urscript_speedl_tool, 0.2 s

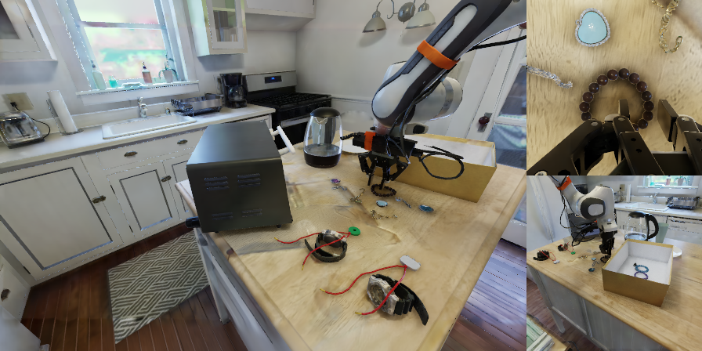R 345 359 587, -1 100 1, -70 -1 72, 33. Camera 382, -3 47 88, 100 6 0

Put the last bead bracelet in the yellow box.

speedl(in_tool([0.002, 0.001, 0.004, 0.00, 0.00, 0.00]), a=5)
rq_move(162)
